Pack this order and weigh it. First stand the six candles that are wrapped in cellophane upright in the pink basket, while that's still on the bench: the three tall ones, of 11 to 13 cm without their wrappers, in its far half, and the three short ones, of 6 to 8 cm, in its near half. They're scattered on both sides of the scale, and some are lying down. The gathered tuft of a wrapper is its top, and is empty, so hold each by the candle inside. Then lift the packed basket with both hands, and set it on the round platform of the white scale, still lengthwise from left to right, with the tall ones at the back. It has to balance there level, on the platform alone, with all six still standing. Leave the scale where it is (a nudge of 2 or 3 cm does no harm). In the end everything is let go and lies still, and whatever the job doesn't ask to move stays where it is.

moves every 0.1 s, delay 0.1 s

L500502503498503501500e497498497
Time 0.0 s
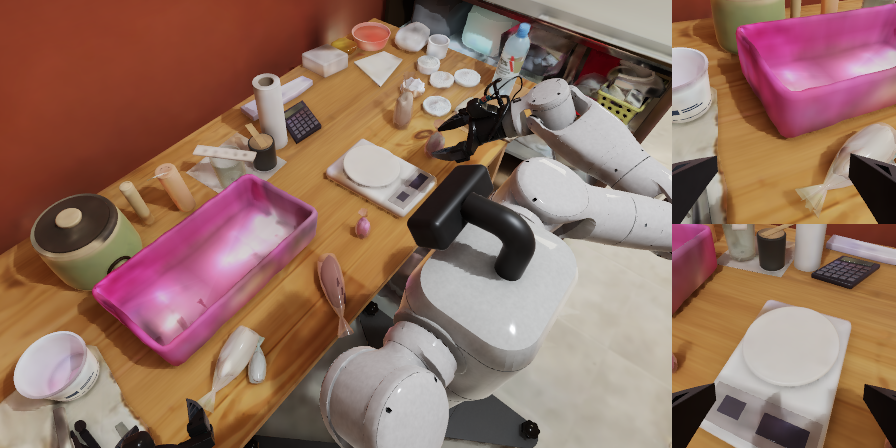C554 R563671438423558527531497595089e651639353 L429671285465557574590498544090e518674225

L499508511494510504500e489491491
L499517521490519506500e479481483
L502525528487527507500e470473478
L508533531485532507500e463467478
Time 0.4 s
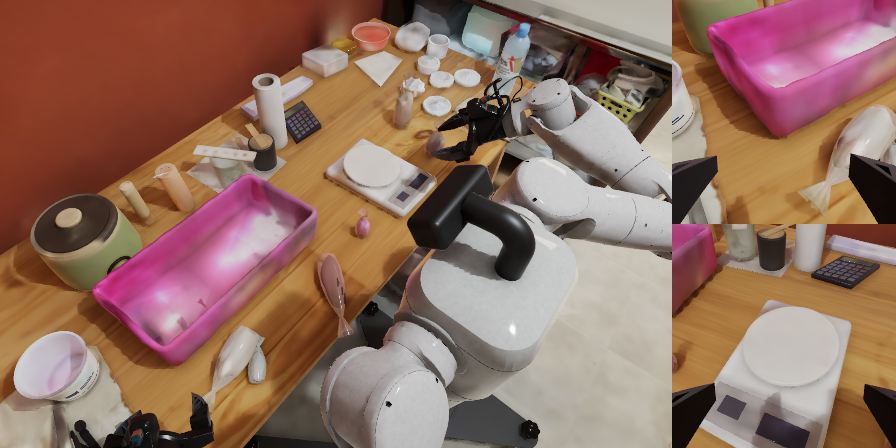C554 R563671438423558527531497595089e651639353 L429676291475562574597509525090e512669221

L514539531486534506500e460464481
L520542527488534504500e460464486
L523540520490530502500e463467492
L521533512492524501500e470474496
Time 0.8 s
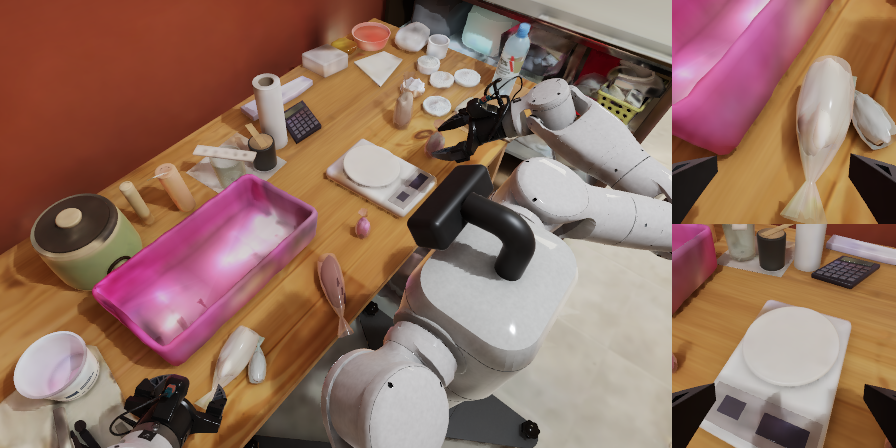C554 R563671438423558527531497595089e651639353 L435691303503574567595519474090e497656214

L514521506495515500500e481484499
L506509502498505499500e492493500
L501502500
hold
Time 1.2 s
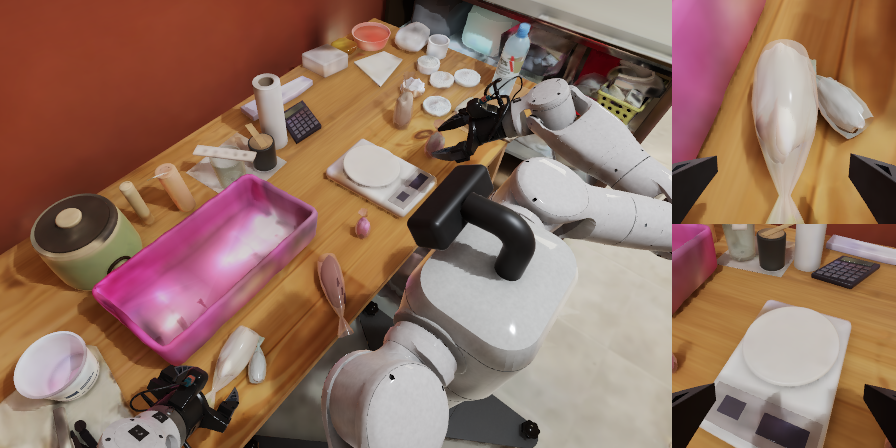C554 R563671438423558527531497595089e651639353 L440698306515577562588517457090e490650214

hold
hold
L500501501500500500490
L500502502500500500490
L502507505500500500481
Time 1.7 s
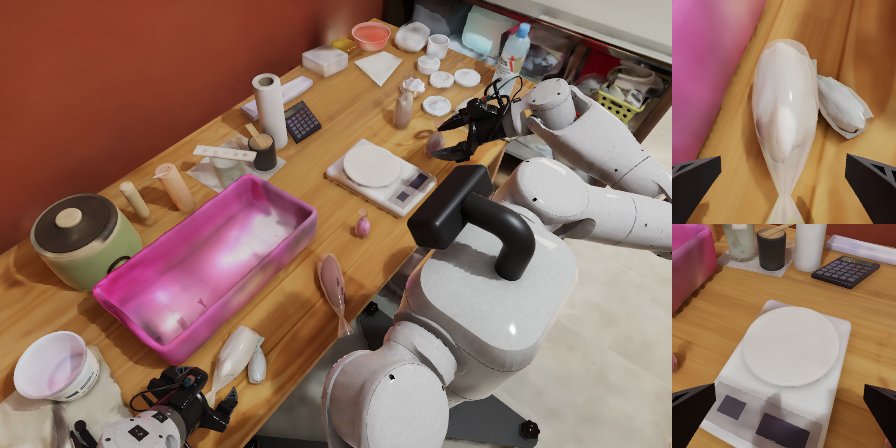C554 R563671438423558527531497595089e651639353 L440698306515577562589517457083e490649214

L503510508500500500485e495490498
L504511509499500500492e494489498
L505512507
L504512508
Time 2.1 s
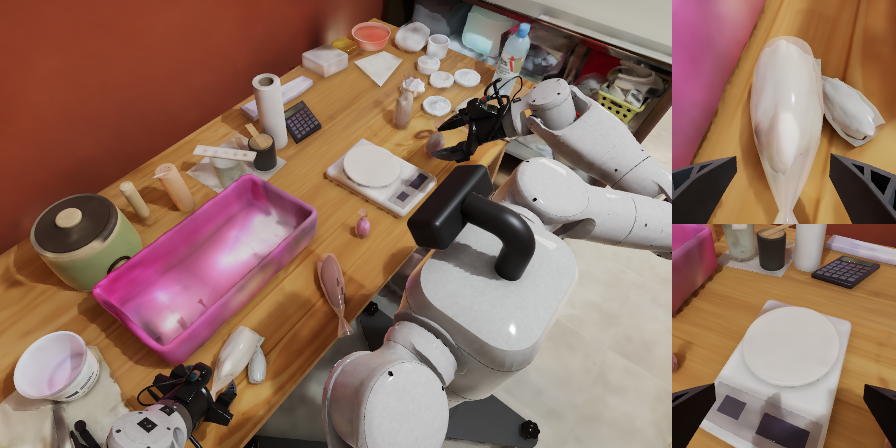C554 R563671438423558527531497595089e651639353 L441702309514578561589517458067e488647213

L503512509
L503511509
L502511508
L502511508
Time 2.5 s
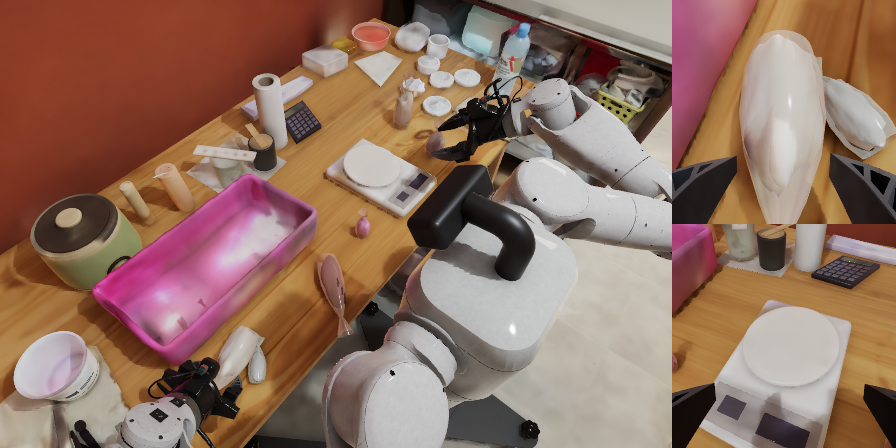C554 R563671438423558527531497595089e651639353 L442707312515578561589517457066e486646214

L502511509
L502509508
L502507506
L501505504
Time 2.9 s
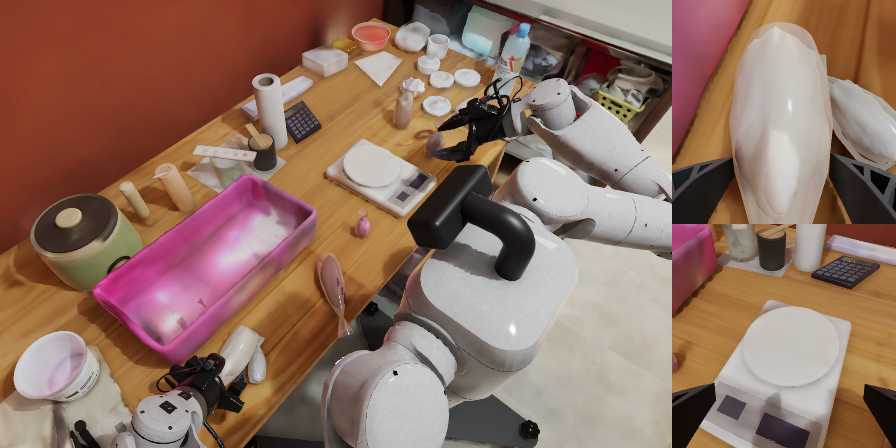C554 R563671438423558527531497595089e651639353 L443711315514578561589517457066e483645215

L500503503
L500501502501500500490
L500501501501500500490
L500500500500500500481
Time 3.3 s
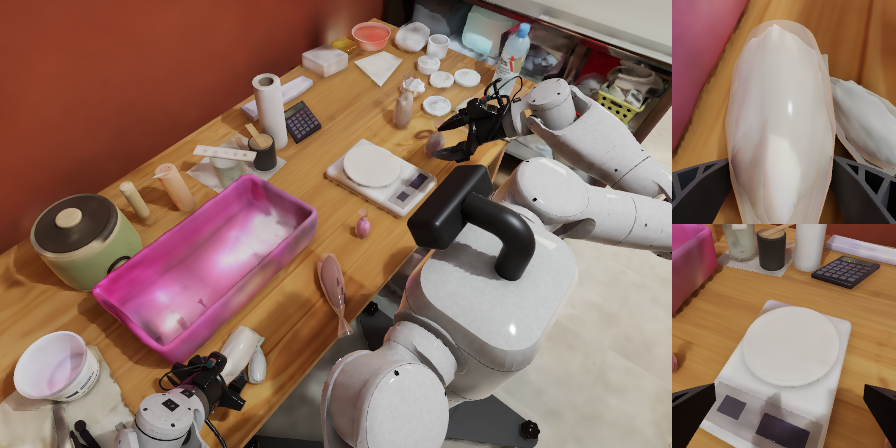C554 R563671438423558527531497595089e651639353 L443712316515578561589517457060e482645215

L500500500500500500481
L500500501500500500481
L500500501500501500481
L500500500500500500481
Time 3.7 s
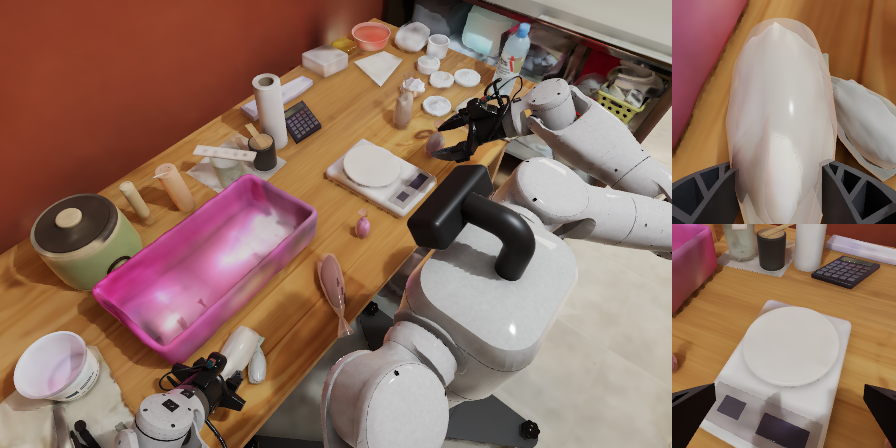C554 R563671438423558527531497595089e651639353 L443712316515578561589517457042e482645215

L500500500500500500481
L500500500500500500490
L500500500500500500490
L500497500500500500490
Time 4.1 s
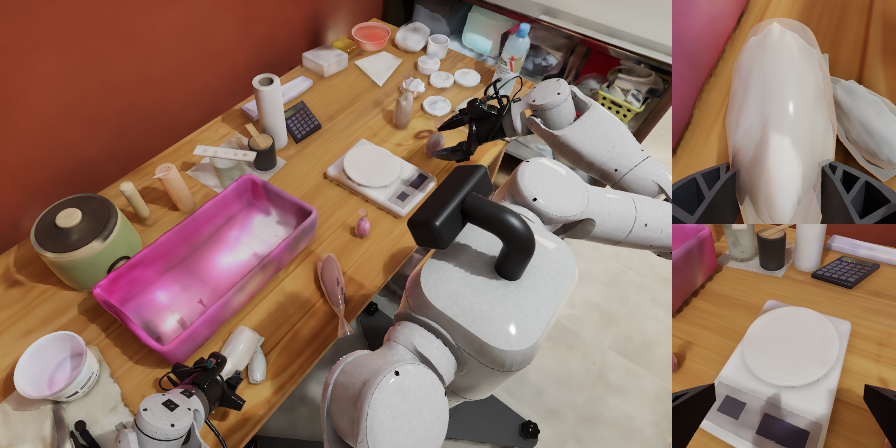C554 R563671438423558527531497595089e651639353 L443712316515578561589517457042e482645215

L500494500
L500489501
L500485501
L500484501
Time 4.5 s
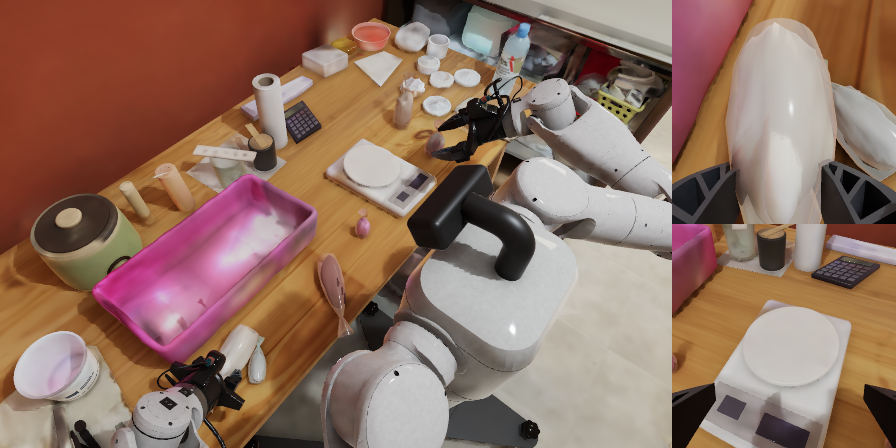C554 R563671438423558527531497595089e651639353 L443709316515578561589517457042e482645215

L500485501
L500485501
L500484501
L500484500
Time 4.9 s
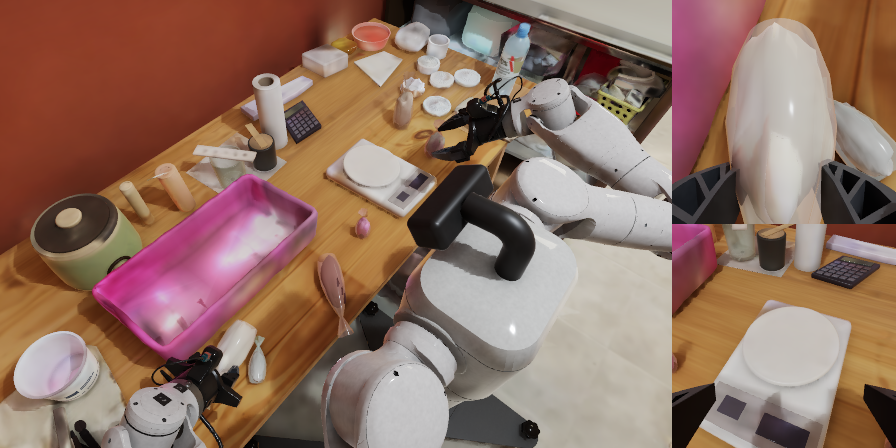C554 R563671438423558527531497595089e651639353 L443703316515578561589517457042e483645215

L500484501
L499484501
L499484501
L500484501
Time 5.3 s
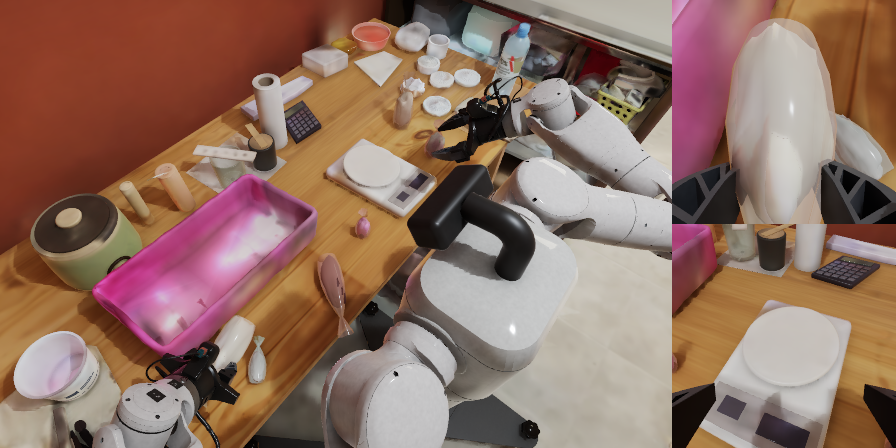C554 R563671438423558527531497595089e651639353 L443697316515578561589516457042e483645215

L500484501
L500484501
L499484501
L499484501
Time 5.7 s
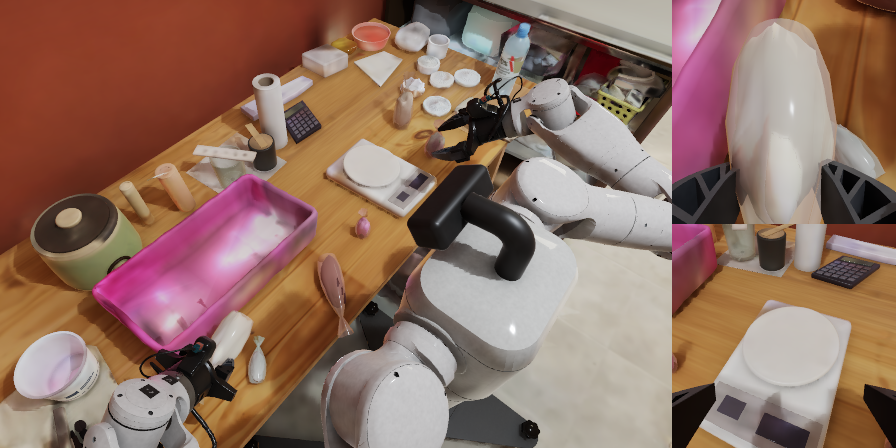C554 R563671438423558527531497595089e651639353 L443692316515578561589516457042e483645215

L499484501
L500490502
L500496502e499495499
Le500495499
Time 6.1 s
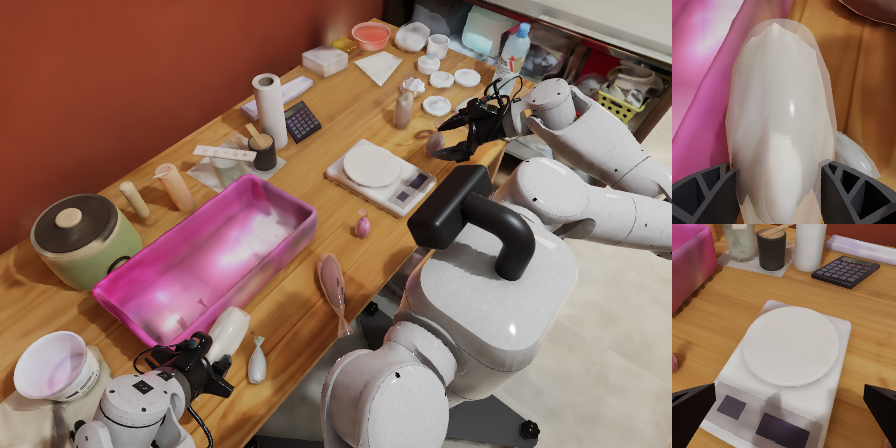C554 R563671438423558527531497595089e651639353 L443687316515578561589517457042e482645215

hold
hold
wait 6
L492492506500499503490e494497502
L473468521499497512490e476488509
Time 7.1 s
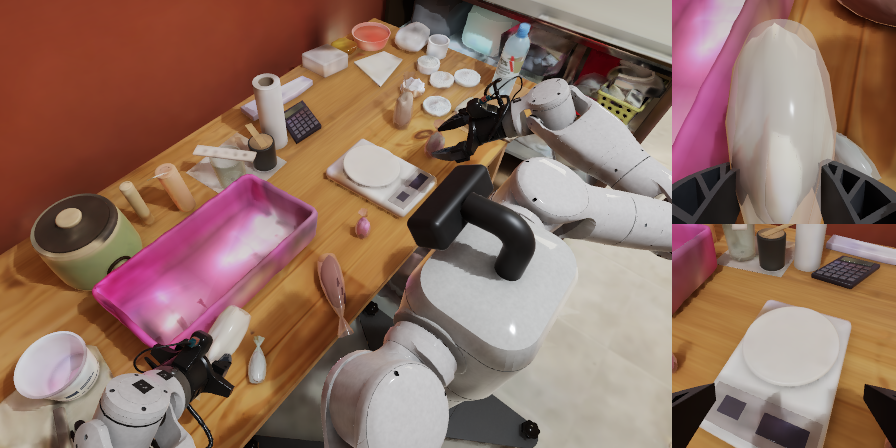C554 R563671438423558527531497595089e651639353 L442686317514578561589517457042e480643216

L455436538499494522490e458474517
L449409548500493530490e452459524
L458396547502492533490e457450526
L472403537503493529490e471452523
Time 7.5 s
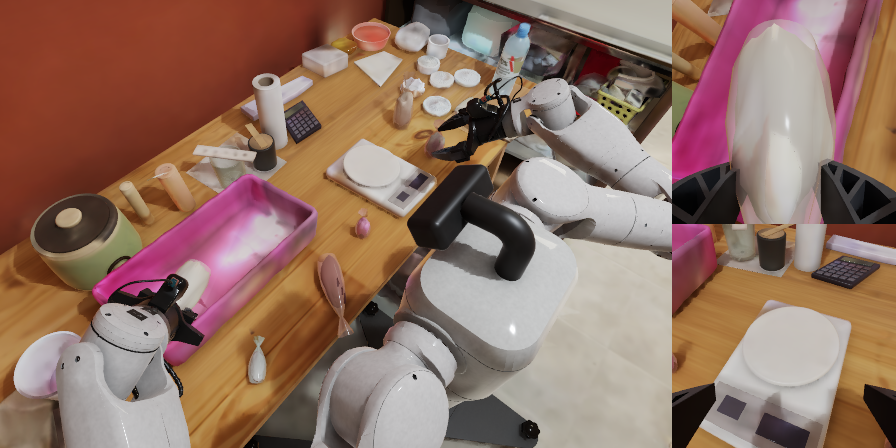C554 R563671438423558527531497595089e651639353 L425659332482577561583545468042e467633222

L489436523502496519490e484467516
L496475509500498508490e494485507
L498493501
L498498499
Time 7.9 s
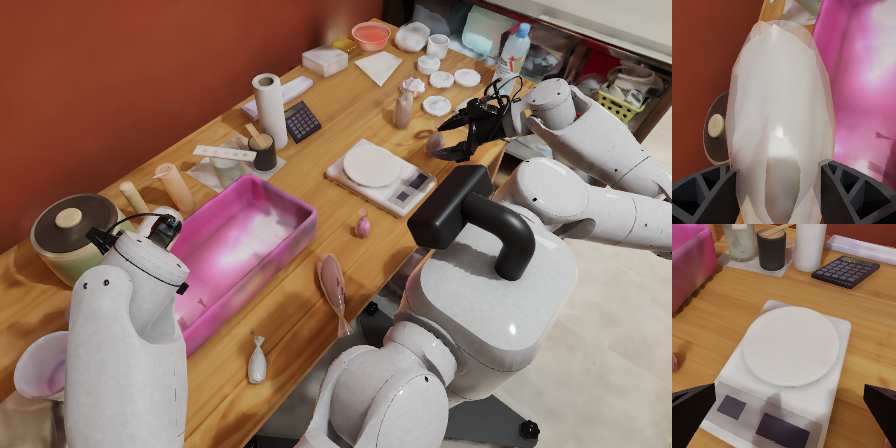C554 R563671438423558527531497595089e651639353 L420637340462570561572563473042e460621228

L498499499
L498500499
L498500499
hold
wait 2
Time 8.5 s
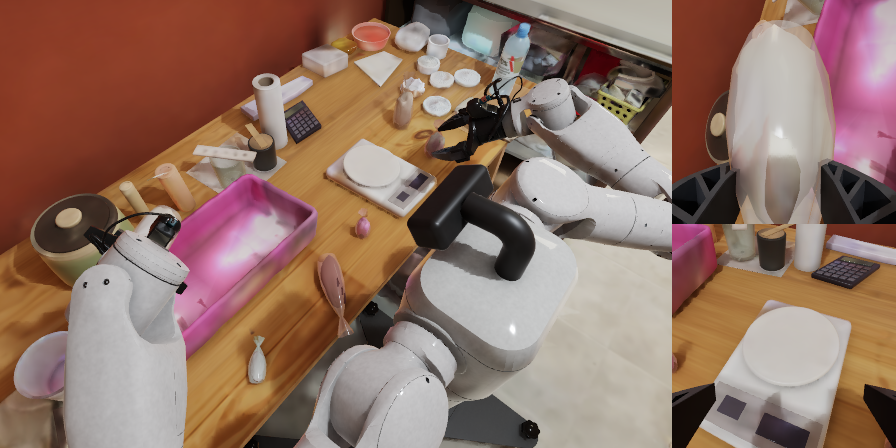C554 R563671438423558527531497595089e651639353 L420637340462569561572564473042e460620228

hold
L499502501499500500490e499498501
L496507503495501502490e496492505
L493514506490503505490e492484511
L491522510485505506490e488477518
L488528512481506508490e485471526
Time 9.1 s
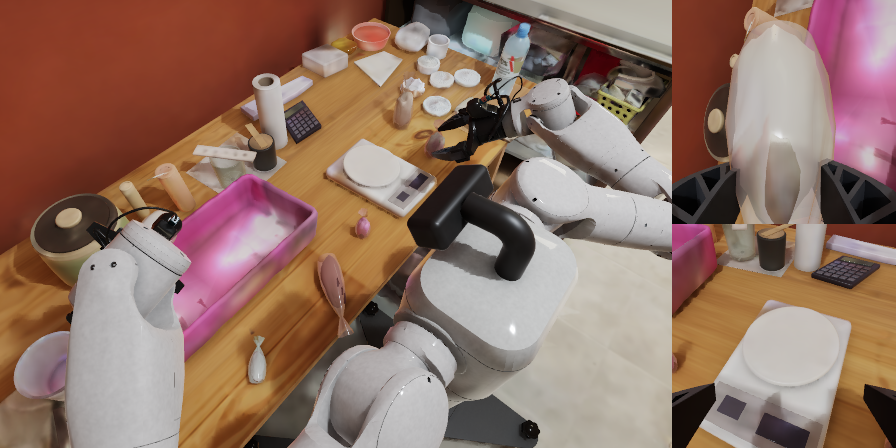C554 R563671438423558527531497595089e651639353 L417641342459573555568564465042e458616232

L486533513477508510490e484468533
L485537512474509511490e484466541
L484537513472510513490e485467548
L484536513470512515490e487470554
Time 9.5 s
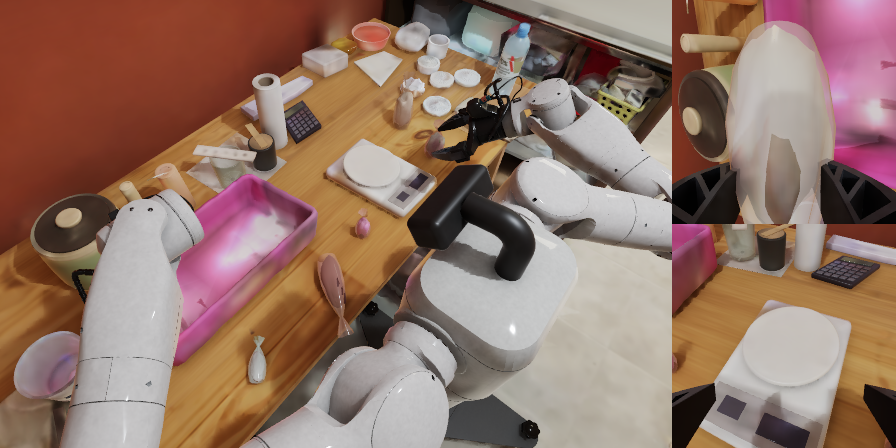C554 R563671438423558527531497595089e651639353 L410654346451580534553558438042e452603246

L484534514470513515490e490474558
L485532515471514515490e494479560
L487527516472514516490e497484561
L489522517474514516490e501489559
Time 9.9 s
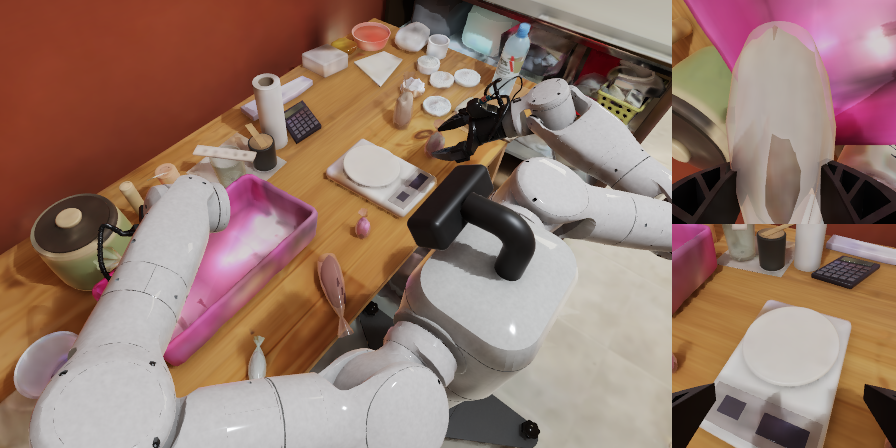C554 R563671438423558527531497595089e651639353 L403666352436576511526535410041e449593269

L492517519476514515490e504494554
L494513519479512513490e505498548
L497510518484511511490e506500540
L498508514489508509490e506501529
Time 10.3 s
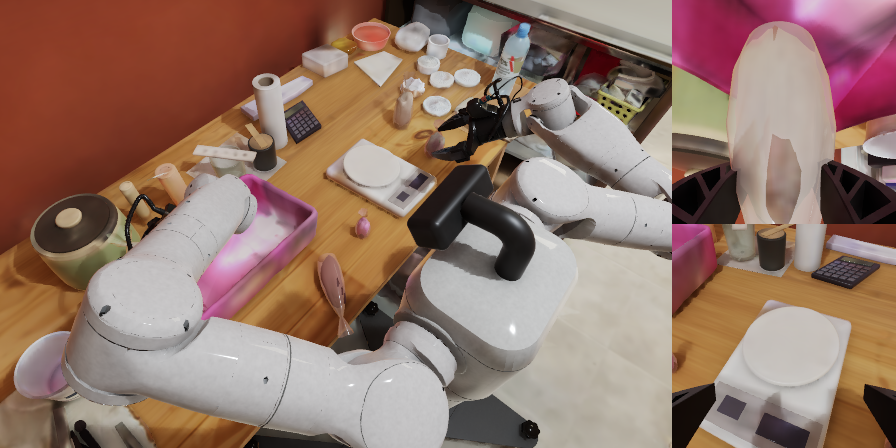C554 R563671438423558527531497595089e651639353 L399671360422562502504508400041e450590289

L500505508493505505490e503501517
L501503503497502501490e501501507
hold
hold
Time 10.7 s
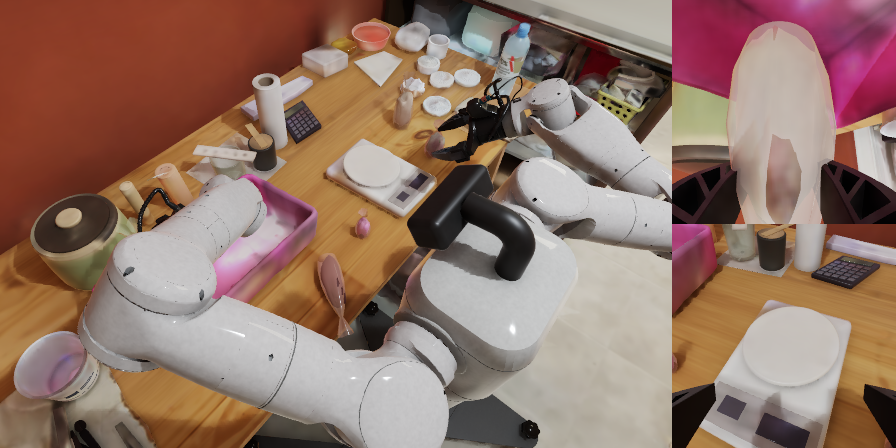C554 R563671438423558527531497595089e651639353 L399673363418557503497500400041e452591296

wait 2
L500505500
L499508500
L499512499
L500514499
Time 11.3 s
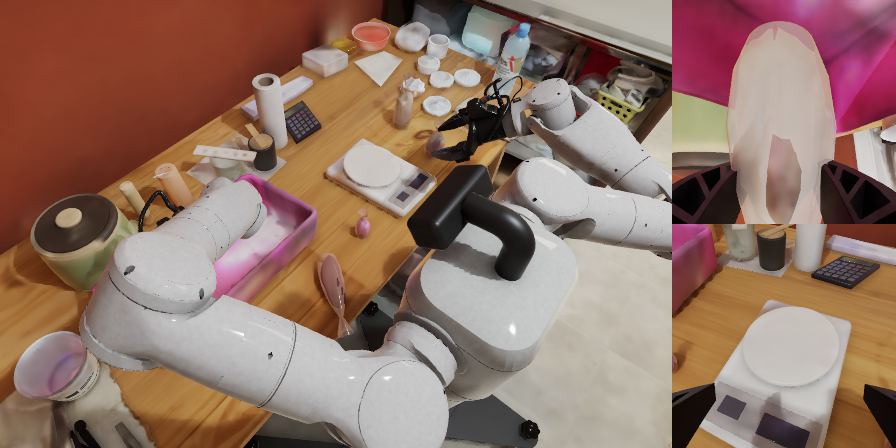C554 R563671438423558527531497595089e651639353 L399675363418558502497500400041e451591297

L501515499
L500514500e501504509
L500515500e501504510
L500514500
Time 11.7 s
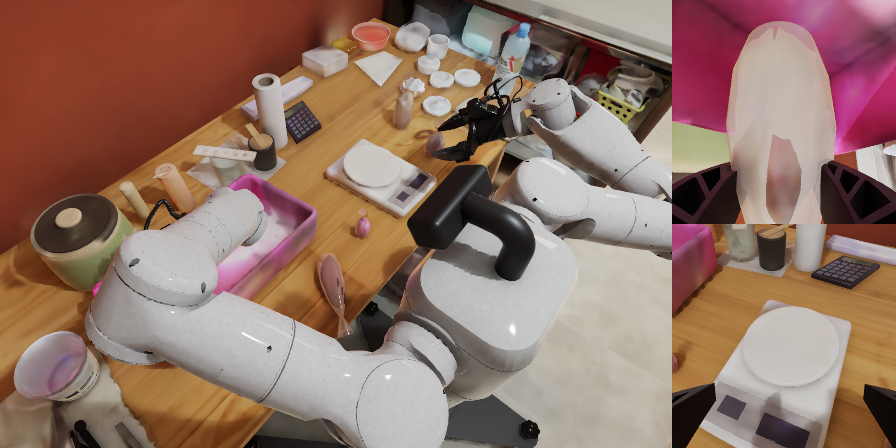C554 R563671438423558527531497595089e651639353 L399681363418558503497501400041e451594299

L500515500
L500515500
L500515499
L500515499
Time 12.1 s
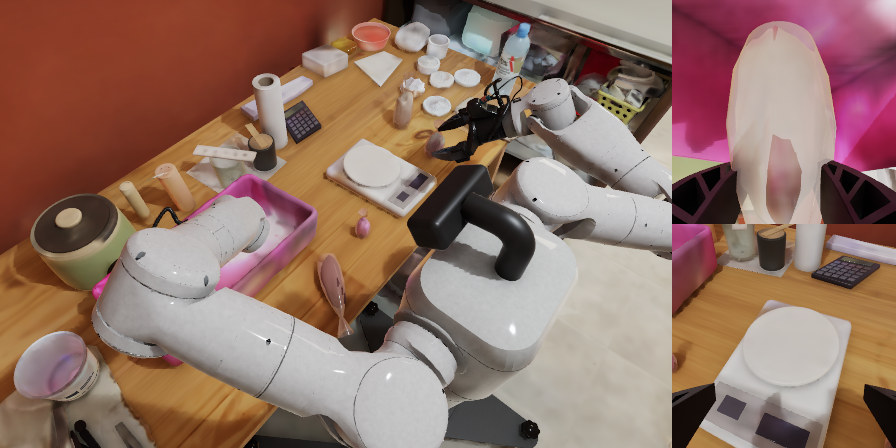C554 R563671438423558527531497595089e651639353 L399687363418558502497500400041e450597301

L500512500
L500510500
L500507500
L500506500
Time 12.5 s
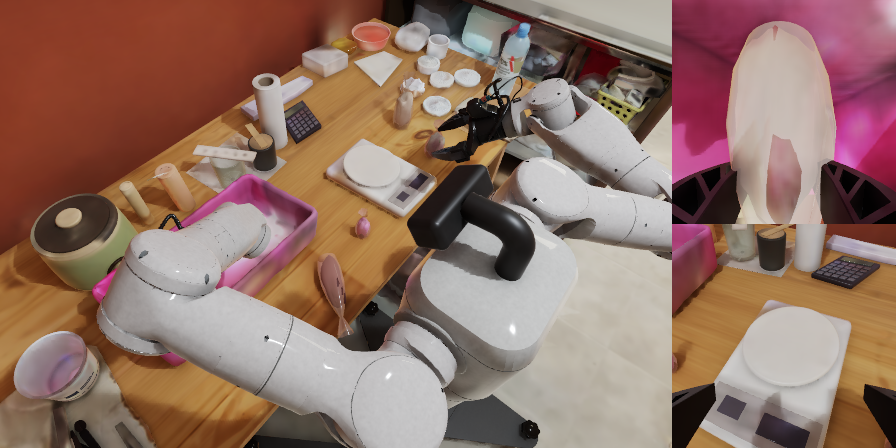C554 R563671438423558527531497595089e651639353 L399691362418558502497500400041e450599303

L500504501
L500503500
L500502500500500500526
L501502500500500500526
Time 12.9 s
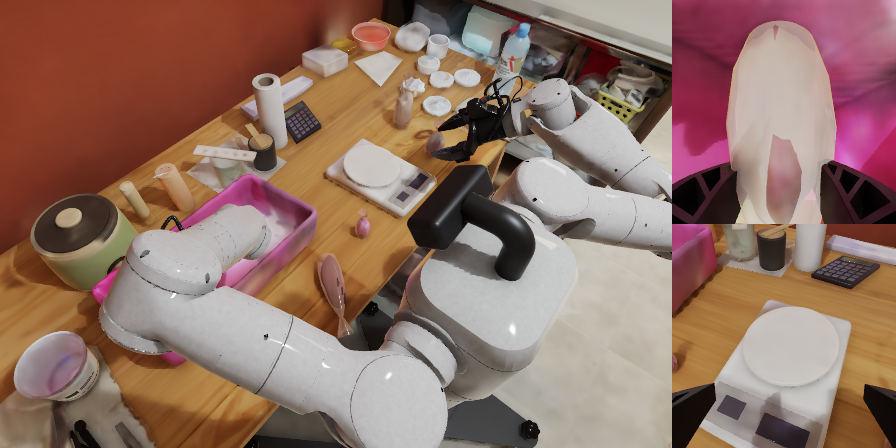C554 R563671438423558527531497595089e651639353 L398692363418557502497500400046e450600304

L501502499499500500516
L501502499
hold
hold
